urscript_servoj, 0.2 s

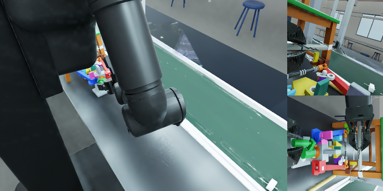R joints -6 -29 73 -101 1 11 21, 112 160 96, -5 86 -51, 100 6 0, 17. L joints 58 28 -17 -105 -24 21 67, 118 395 146, 83 52 -17, 1 -33 -94, 16. Camera -169 -601 717, 42 62 -66, 83 -56 0
servoj([-0.1066, -0.5080, 1.2659, -1.7605, 0.0111, 0.1974, 0.3655]) # right
rq_move(209) # right
servoj([1.0055, 0.4823, -0.2988, -1.8369, -0.4240, 0.3704, 1.1745]) # left
rq_move(212) # left

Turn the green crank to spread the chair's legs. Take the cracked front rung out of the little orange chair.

rq_move(255) # right
servoj([1.0106, 0.4616, -0.3255, -1.8792, -0.4519, 0.4134, 1.1781]) # left
rq_move(255) # left
